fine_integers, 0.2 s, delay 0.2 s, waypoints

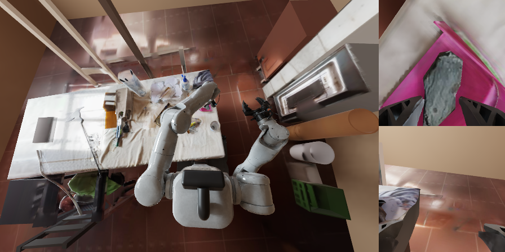R 459 -310 219, 93 24 -29, 26 -97 1, 79. L 523 -43 34, 9 4 -99, -74 68 -4, 34. Camera 147 9 870, 22 10 -97, 3 -100 -9
45906,-30997,21884,-23919,-3215,-17755,7880,52348,-4333,3405,-12262,27799,38,3412

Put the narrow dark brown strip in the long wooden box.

45906,-30997,21885,-23919,-3215,-17755,7880,52259,-4370,5641,-10502,28977,77,3246
